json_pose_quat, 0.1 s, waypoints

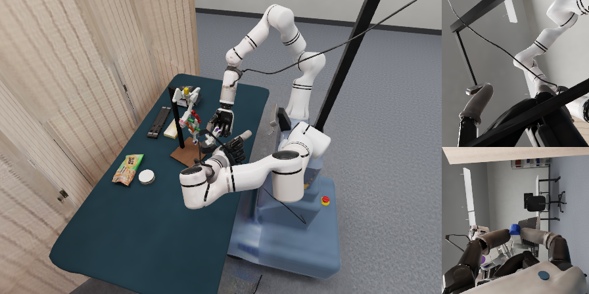R 338 177 365, 31 95 9, -3 11 -99, 13, tips 14 97 113, 4 114 148, -8 77 94, -25 82 78, -43 76 77. L 183 239 473, -32 -82 48, 24 -56 -79, 53, tips 23 88 127, 44 132 144, 34 76 79, 51 74 70, 61 81 51. Camera 133 785 1053, 15 -63 -76, -97 -24 0
{"right": {"position": [0.338, 0.177, 0.365], "rotation": [0.733, -0.662, 0.127, -0.093], "gripper": 0.013, "thumb": [0.014, 0.097, 0.113], "index": [0.004, 0.114, 0.148], "middle": [-0.008, 0.077, 0.094], "ring": [-0.025, 0.082, 0.078], "little": [-0.043, 0.076, 0.077]}, "left": {"position": [0.183, 0.239, 0.473], "rotation": [0.032, 0.201, 0.467, -0.860], "gripper": 0.053, "thumb": [0.023, 0.088, 0.127], "index": [0.044, 0.132, 0.144], "middle": [0.034, 0.076, 0.079], "ring": [0.051, 0.074, 0.070], "little": [0.061, 0.081, 0.051]}}

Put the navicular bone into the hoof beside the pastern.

{"right": {"rotation": [0.731, -0.664, 0.127, -0.093], "gripper": 0.000, "thumb": [0.014, 0.097, 0.114], "index": [0.005, 0.113, 0.148]}, "left": {"position": [0.182, 0.238, 0.473], "rotation": [0.032, 0.152, 0.475, -0.866], "gripper": 0.049, "thumb": [0.023, 0.089, 0.126], "index": [0.044, 0.133, 0.144]}}
